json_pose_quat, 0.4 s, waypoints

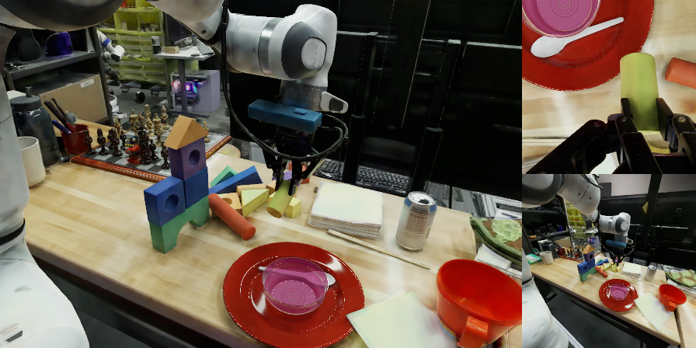R 504 -77 142, -22 1 -97, 2 100 0, 28. Camera -79 -352 522, 76 44 -48, 51 -86 2
{"arm": {"position": [0.504, -0.077, 0.142], "rotation": [0.113, -0.010, -0.994, -0.002], "gripper": 0.028}}

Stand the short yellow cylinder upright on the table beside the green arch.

{"arm": {"position": [0.463, -0.041, 0.160], "rotation": [-0.010, 0.166, -0.986, 0.000], "gripper": 0.000}}
